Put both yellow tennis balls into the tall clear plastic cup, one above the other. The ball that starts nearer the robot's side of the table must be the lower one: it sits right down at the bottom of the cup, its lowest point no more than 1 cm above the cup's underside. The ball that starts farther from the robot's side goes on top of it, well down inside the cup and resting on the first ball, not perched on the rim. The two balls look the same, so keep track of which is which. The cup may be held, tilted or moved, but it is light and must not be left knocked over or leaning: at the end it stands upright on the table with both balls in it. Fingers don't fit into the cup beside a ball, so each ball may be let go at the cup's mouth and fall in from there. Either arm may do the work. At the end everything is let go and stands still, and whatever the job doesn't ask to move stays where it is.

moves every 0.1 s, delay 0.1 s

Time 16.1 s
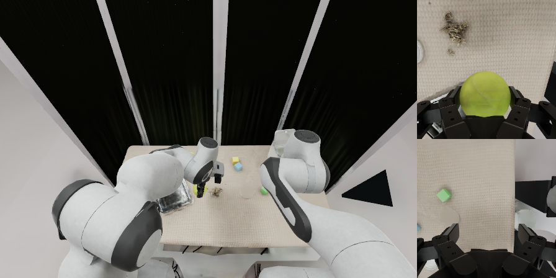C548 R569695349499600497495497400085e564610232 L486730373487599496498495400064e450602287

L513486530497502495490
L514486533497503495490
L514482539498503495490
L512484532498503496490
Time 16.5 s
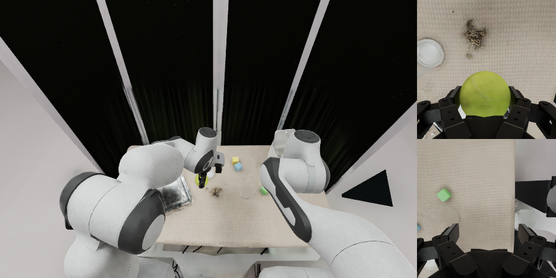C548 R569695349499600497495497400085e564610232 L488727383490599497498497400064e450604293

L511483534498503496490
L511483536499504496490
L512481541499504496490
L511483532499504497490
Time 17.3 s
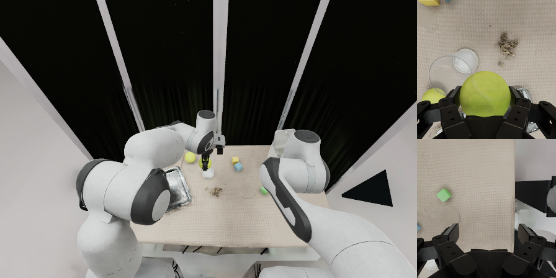C548 R569695349499600497495497400085e564610232 L493721405497600500499500400064e450608307

L508484523499505498490
L508485518499504499490
L508486514499504499490
L508485512499504499490
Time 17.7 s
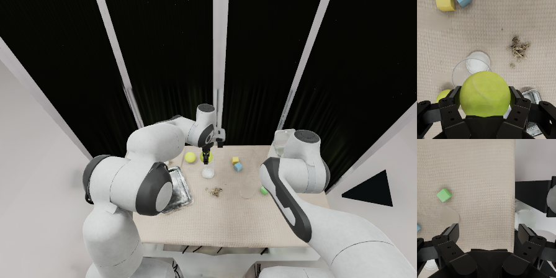C548 R569695349499600497495497400085e564610232 L494720413499600501499501400064e450611312

L507485511499504499490
L507485510499505499490
L506486509498505499490
L506486508498505499490
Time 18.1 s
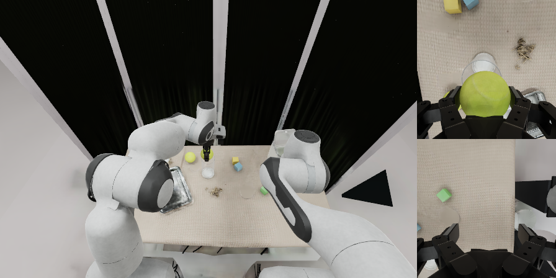C548 R569695349499600497495497400085e564610232 L495719416500600501499501400064e451612314

L506486508498504499490
L507487505499504499490
L506487502499504499490
L506488499499505500490
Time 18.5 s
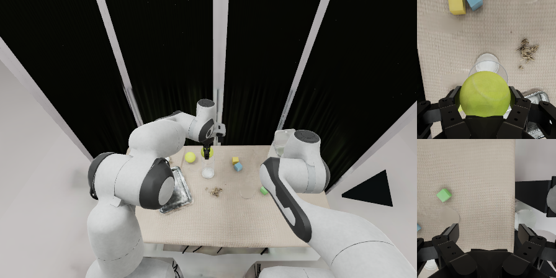C548 R569695349499600497495497400085e564610232 L495718419500600501499501400064e451613316

L506487498498505500490
L506487498498505500490
L506487498498505500490
L506489499499503499490
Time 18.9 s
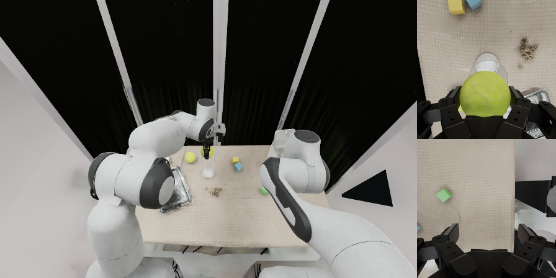C548 R569695349499600497495497400085e564610232 L495718419500600501497501400064e451613316

L507492498
L506496497
L504498496
L502500497
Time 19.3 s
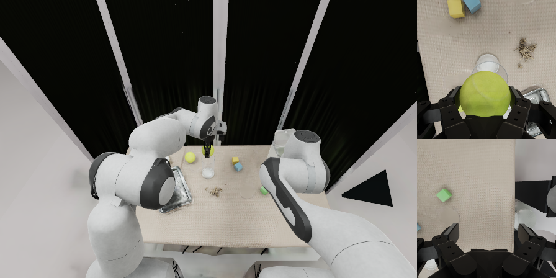C548 R569695349499600497495497400085e564610232 L496715420500600501495501400064e451613316

L500500498
L499500498
L498500499
L498500499
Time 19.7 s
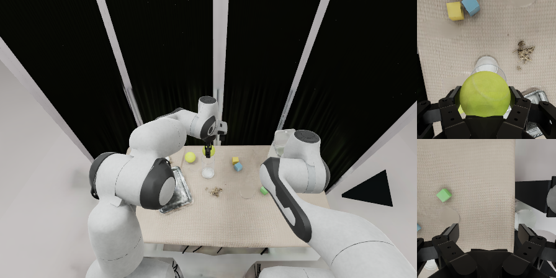C548 R569695349499600497495497400085e564610232 L497715419501600500495500400064e451613316

L497500499
L498499499
L499499498
L499499498
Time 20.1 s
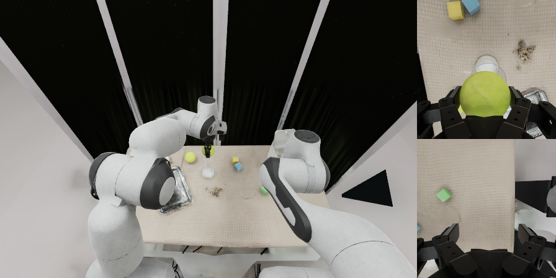C548 R569695349499600497495497400085e564610232 L496715419501600500495500400064e451613316

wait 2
L499507497
L498514496
L498522497
L499527499
L500527501
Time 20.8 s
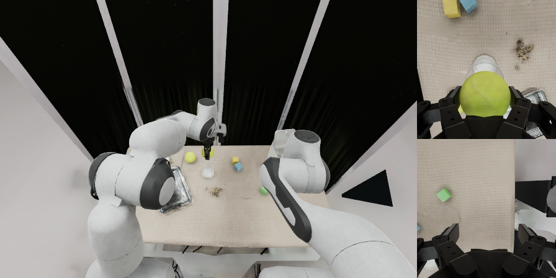C548 R569695349499600497495497400085e564610232 L496718417501600499495499400064e451613316

L501526503
L502521506
L503517507
L503513508
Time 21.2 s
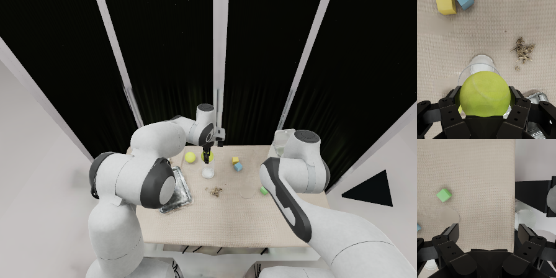C548 R569695349499600497495497400085e564610232 L495724416501600499495499400064e451613316

L503511508
L503509508
L503509508
L503508508502501501521
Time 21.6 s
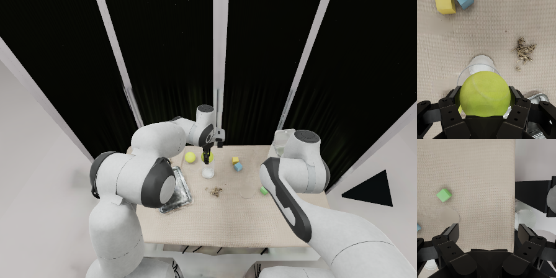C548 R569695349499600497495497400085e564610232 L495725416501600499495499400064e451614317

L503508508502501501521
L502507507501501501521
L501505506501501501514
L499490506
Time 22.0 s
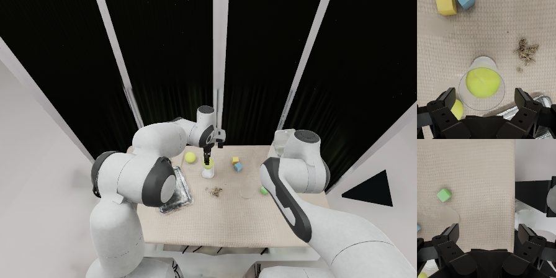C548 R569695349499600497495497400085e564610232 L496727417501600500495500400084e451614318

L498475506
L490470512
L481470514
L470482518
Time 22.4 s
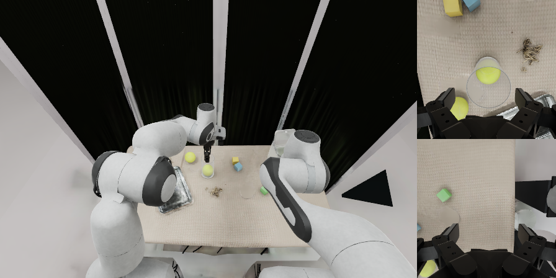C548 R569695349499600497495497400085e564610232 L495723420501600502495502400085e451615318

L463494521
L464502520
L465512522
L468519524
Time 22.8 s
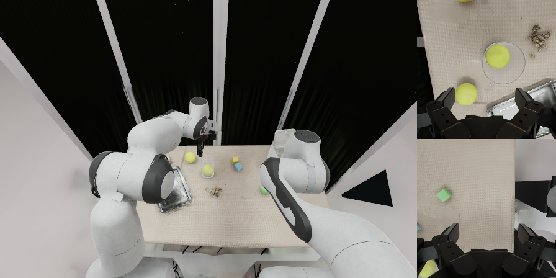C548 R569695349499600497495497400085e564610232 L485721427500600503495503400085e449615320

L470521525
L472524526
L474524525
L478522523
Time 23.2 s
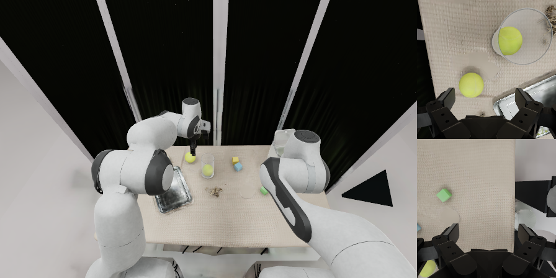C548 R569695349499600497495497400085e564610232 L476728433500600501495501400085e447620326

L482518520
L489510514
L491507512
L492505510
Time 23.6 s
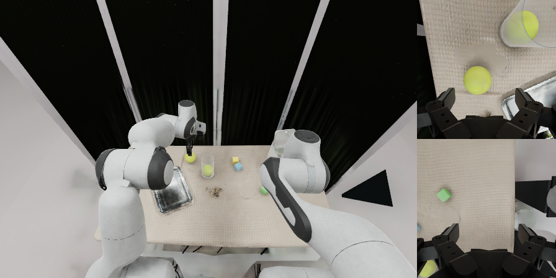C548 R569695349499600497495497400085e564610232 L471735438500600500495500400085e446624331

L492505509
L492505508
L492505508
L492505508
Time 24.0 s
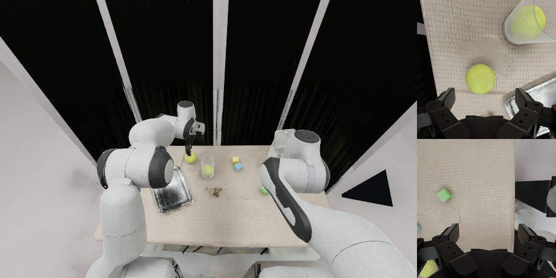C548 R569695349499600497495497400085e564610232 L469737440500600500495500400085e446626333

L493505508
L493505507
L494502506
L496500505
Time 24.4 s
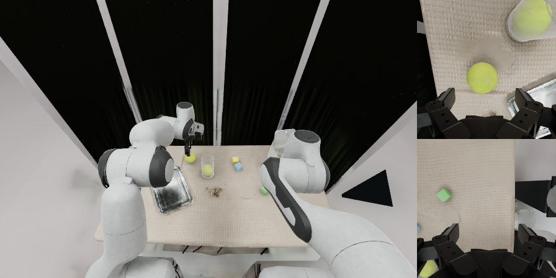C548 R569695349499600497495497400085e564610232 L468739441500600500495500400085e445628335

L497497504
L497496504
L497496503
L497496503
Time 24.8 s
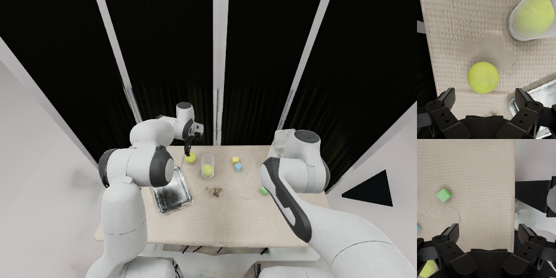C548 R569695349499600497495497400085e564610232 L468740441500600500495500400085e445628335

L498497502
L499498501
hold
L502500499
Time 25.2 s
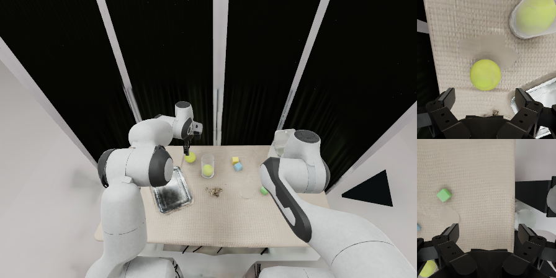C548 R569695349499600497495497400085e564610232 L467739442500600501494501400085e445628335

L502500498
hold
hold
hold
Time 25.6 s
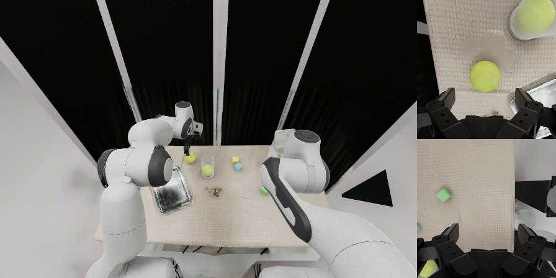C548 R569695349499600497495497400085e564610232 L467739442501600501494501400085e444628335

hold
hold
L500509501
L501518501
L502531502
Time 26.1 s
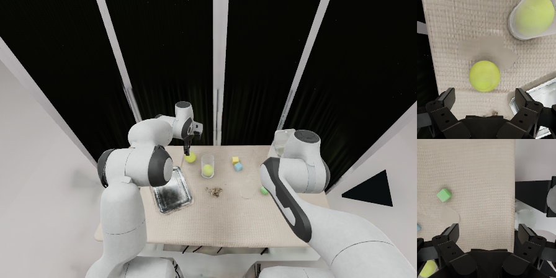C548 R569695349499600497495497400085e564610232 L467740442501600500494500400085e444629336

L503541504
L503545505
L502544505
L501535506
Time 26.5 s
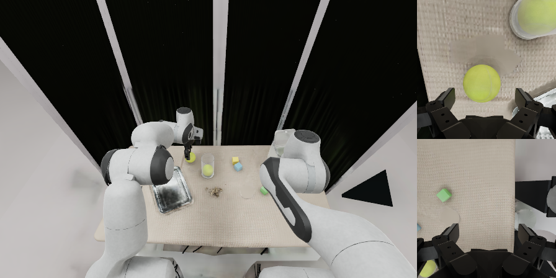C548 R569695349499600497495497400085e564610232 L467751441501600498493499400085e444633339

L500527506
L500517506502498501500
L499510506502498501500
L499505505502498502500
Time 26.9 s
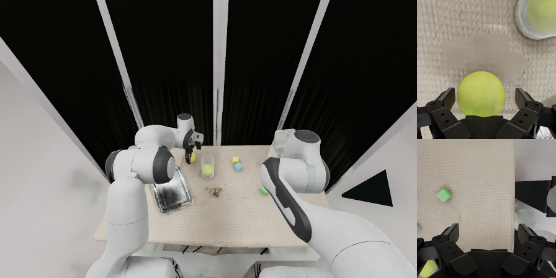C548 R569695349499600497495497400085e564610232 L468759441502600498493498400085e444638342

L499503505503498502500
L499502505503498502500
L500502504503498502500
L500502504502498502500
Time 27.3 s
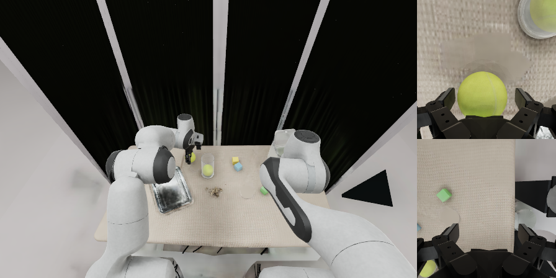C548 R569695349499600497495497400085e564610232 L468760442502600498493498400085e444638343

L500502503502498501500
L500502503502498501460
L500502503502498501460
L501502501501498501460
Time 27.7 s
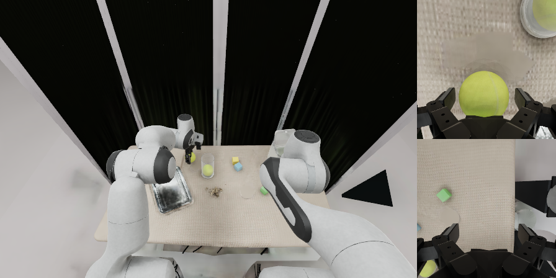C548 R569695349499600497495497400085e564610232 L468761442501600499493499400076e445638343

L501501500501499501472
L500498499500499500476
L500498498500499500476
L499486498500500500476
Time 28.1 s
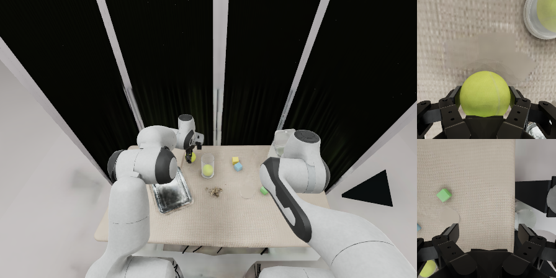C548 R569695349499600497495497400085e564610232 L468761443501600500494500400064e446638343

L499474498
L501452497
L502433494
L507419487
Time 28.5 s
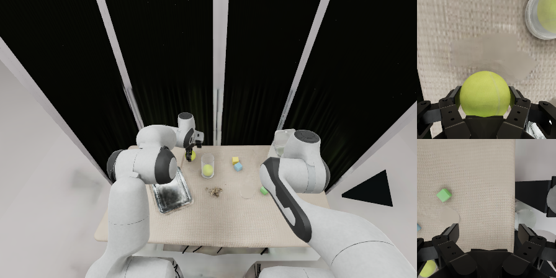C548 R569695349499600497495497400085e564610232 L468756444500600501494501400064e446636341

L512414482
L522418473
L530425466498499498490
L539438457497499498490
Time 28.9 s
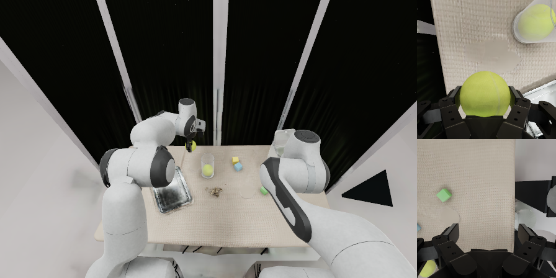C548 R569695349499600497495497400085e564610232 L471732444498600503494503400064e447627334

L545448449497499498490
L544463446497500498490
L538475448497500498490
L528484453497500498490
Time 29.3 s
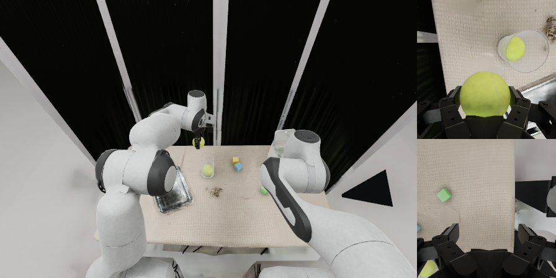C548 R569695349499600497495497400085e564610232 L484717435499600503494503400064e450619325

L520489459497499498490
L512492468497499498490
L509494471497499498490
L509495474498500498490
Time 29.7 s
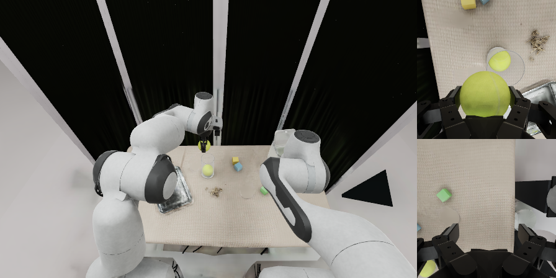C548 R569695349499600497495497400085e564610232 L491715427498600502495502400064e451615320

L509496474498500498490
L510496475498500498490
L509496476498500497490
L509495477499500497490
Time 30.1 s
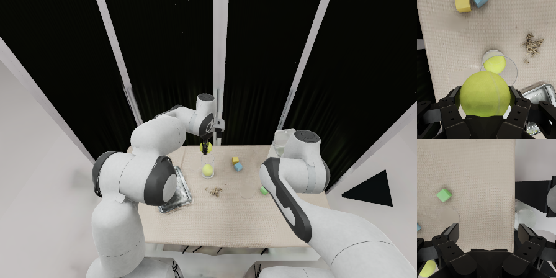C548 R569695349499600497495497400085e564610232 L493715424498600501494501400064e452615318

L508495478
L507495479
L505495481
L504495483
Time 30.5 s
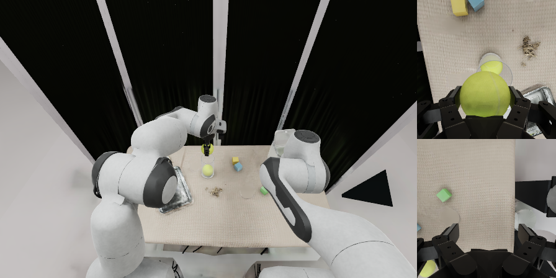C548 R569695349499600497495497400085e564610232 L495715422499600501494501400064e452614317

L502495485
L502495486
L502495486
L502495486
